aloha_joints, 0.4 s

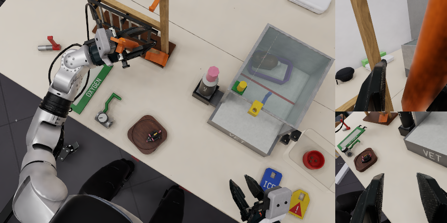R joints 12 -73 -23 -22 79 40 40, 239 -170 135, 50 77 -40, 67 -64 -38, 39. L joints -33 41 4 18 -38 -2 -47, 401 171 209, 72 -67 19, -64 -75 -17, 31. Camera 145 -36 849, 20 12 -97, 52 -85 0
[-0.578, 0.713, 0.066, 0.313, -0.662, -0.042, -0.824, 0.38, 0.212, -1.275, -0.406, -0.386, 1.373, 0.706, 0.696, 0.48]

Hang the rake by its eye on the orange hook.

[-0.576, 0.718, 0.076, 0.307, -0.661, -0.053, -0.823, 0.00, 0.212, -1.275, -0.406, -0.386, 1.372, 0.706, 0.696, 0.49]
